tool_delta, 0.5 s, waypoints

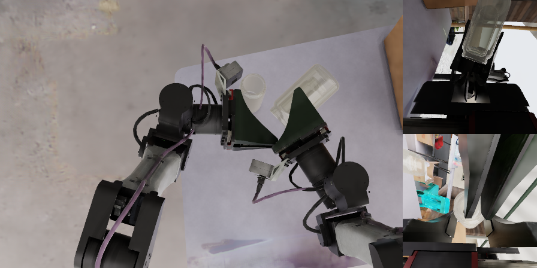R 179 820 307, -49 0 87, -28 -95 -16, 62. L 126 839 237, 100 1 -2, 1 -100 2, 12. Camera 1821, 0 96 28, 100 0 0

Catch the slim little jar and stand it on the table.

R501487500502501529481 L500500501500500500501
